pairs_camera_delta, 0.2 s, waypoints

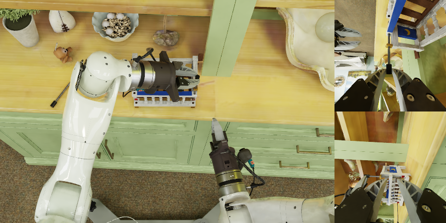R 139 34 1029, -18 -90 40, 4 40 92, 22. L 78 -94 967, 84 0 54, -24 -89 38, 12. Camera 1048, 0 -40 -92

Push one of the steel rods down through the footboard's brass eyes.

R: position x=+1 y=+0 z=+1 rotation rx=+0.0 ry=-0.5 rz=+0.5 grip=+1 | L: position x=+1 y=+5 z=+8 rotation rx=-0.2 ry=+0.8 rz=-0.1 grip=-12
